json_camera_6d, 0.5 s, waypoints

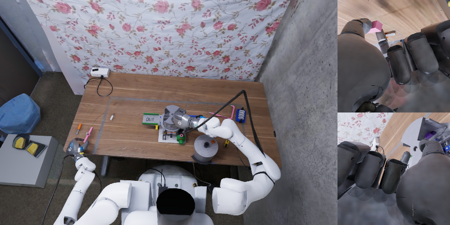R 68 19 1186, 4 -50 87, 99 12 3, 24, tips -57 -147 228, -56 -180 230, -21 -142 134, -1 -145 130, 17 -145 120. L -556 187 1284, 10 3 99, -97 -22 10, 10, tips -71 157 212, -72 177 213, -35 150 115, -15 151 116, 7 157 113. Camera 1264, 2 -51 -86
{"right": {"position": [0.068, 0.019, 1.186], "rotation": [0.117, -0.859, -0.498, 0.992, 0.120, 0.026], "gripper": 0.024, "thumb": [-0.057, -0.147, 0.228], "index": [-0.056, -0.180, 0.230], "middle": [-0.021, -0.142, 0.134], "ring": [-0.001, -0.145, 0.130], "little": [0.017, -0.145, 0.120]}, "left": {"position": [-0.556, 0.187, 1.284], "rotation": [-0.226, 0.974, -0.010, -0.969, -0.224, 0.103], "gripper": 0.010, "thumb": [-0.071, 0.157, 0.212], "index": [-0.072, 0.177, 0.213], "middle": [-0.035, 0.150, 0.115], "ring": [-0.015, 0.151, 0.116], "little": [0.007, 0.157, 0.113]}}

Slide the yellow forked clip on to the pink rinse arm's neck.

{"right": {"position": [0.126, 0.076, 1.196], "rotation": [0.185, -0.854, -0.486, 0.980, 0.196, 0.029], "gripper": 0.025, "thumb": [-0.057, -0.147, 0.228], "index": [-0.056, -0.180, 0.230], "middle": [-0.021, -0.142, 0.134], "ring": [-0.001, -0.145, 0.130], "little": [0.017, -0.145, 0.120]}, "left": {"position": [-0.556, 0.187, 1.284], "rotation": [-0.226, 0.974, -0.010, -0.969, -0.224, 0.104], "gripper": 0.000, "thumb": [-0.071, 0.157, 0.213], "index": [-0.072, 0.177, 0.213], "middle": [-0.035, 0.150, 0.115], "ring": [-0.015, 0.151, 0.116], "little": [0.007, 0.157, 0.113]}}
